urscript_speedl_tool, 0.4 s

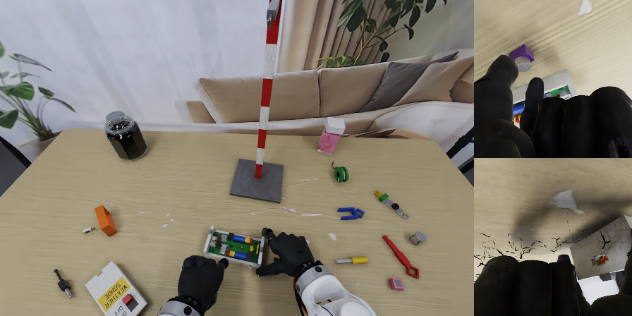R 82 611 205, -70 70 14, -20 0 -98, 71, tips -16 -94 213, 2 -189 207, -4 -128 129, 4 -129 100, 23 -132 101. L -63 583 129, 26 96 2, -2 -1 100, 24, tips -13 144 194, -2 168 185, -21 139 96, -6 135 87, 10 128 81. Camera 621, -1 74 68, 100 1 0

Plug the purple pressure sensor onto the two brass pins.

speedl(in_tool([0.000, 0.000, 0.000, 0.00, 0.00, 0.00]), a=5) # right
rq_move(181) # right
set_thumb([0.000, 0.000, 0.000]) # right
set_index([0.000, 0.000, 0.000]) # right
set_middle([0.000, 0.000, 0.000]) # right
set_ring([0.000, 0.000, 0.000]) # right
set_little([0.000, 0.000, 0.000]) # right
speedl(in_tool([0.007, 0.001, 0.025, -0.01, 0.01, 0.03]), a=5) # left
rq_move(211) # left
set_thumb([0.004, 0.005, -0.002]) # left
set_index([0.002, -0.005, -0.003]) # left
set_middle([0.000, 0.000, 0.000]) # left
set_ring([0.000, 0.000, 0.000]) # left
set_little([0.000, 0.000, 0.000]) # left
